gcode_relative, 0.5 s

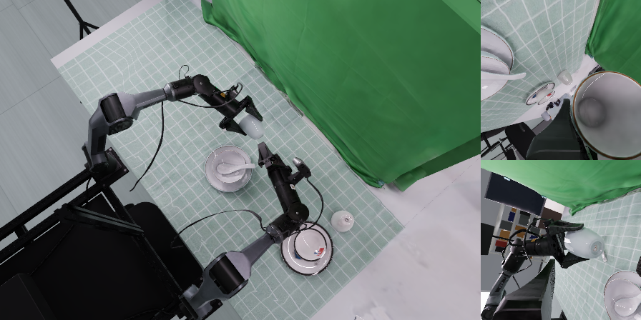R 454 -80 252, 31 91 -26, 30 -35 -89, 98. L 479 41 205, 35 -78 -51, 77 -7 64, 70. Camera 195 -275 1318, 16 21 -97, 79 -61 0

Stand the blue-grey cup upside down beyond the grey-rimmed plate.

T1 G91 G1 X4.1 Y3.7 Z1.3 A2.1 B0.2 C-1.6 S98.1
T2 G91 G1 X-0.5 Y-14.9 Z12.9 A-9.8 B3.7 C1.2 S30.1
